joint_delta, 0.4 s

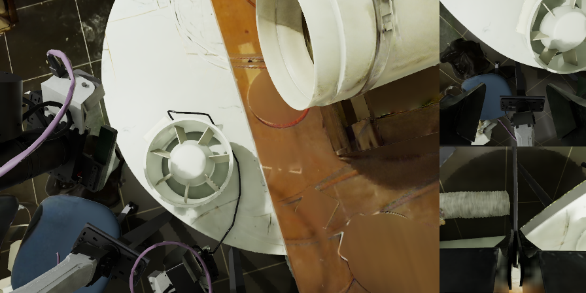R joints 57 78 38 -37 -6 -81, 144 -17 59, 3 24 -97, 65 73 20, 4. L joints 12 86 109 -88 5 9, 272 257 333, 43 0 -90, 3 -100 1, 84. Camera 342 32 761, 10 8 -99, 48 -87 -2

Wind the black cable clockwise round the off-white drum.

R473405414816392837496 L606535328567601419472
